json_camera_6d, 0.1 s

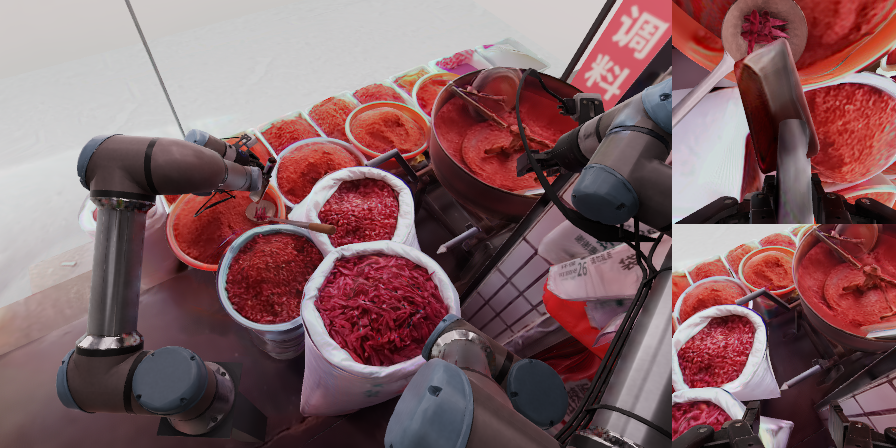R 411 -109 774, -7 13 99, 100 1 7, 58. L -256 -189 1383, 57 20 80, -30 -85 43, 31. Camera 1297, 3 -55 -84
{"right": {"position": [0.411, -0.109, 0.774], "rotation": [-0.001, -0.991, 0.132, 0.998, 0.008, 0.068], "gripper": 0.058}, "left": {"position": [-0.256, -0.189, 1.383], "rotation": [-0.763, 0.490, 0.421, -0.305, -0.847, 0.435], "gripper": 0.031}}

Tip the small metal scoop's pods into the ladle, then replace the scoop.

{"right": {"position": [0.411, -0.109, 0.774], "rotation": [-0.001, -0.991, 0.133, 0.998, 0.008, 0.068], "gripper": 0.058}, "left": {"position": [-0.250, -0.199, 1.377], "rotation": [-0.778, 0.481, 0.404, -0.296, -0.848, 0.440], "gripper": 0.000}}
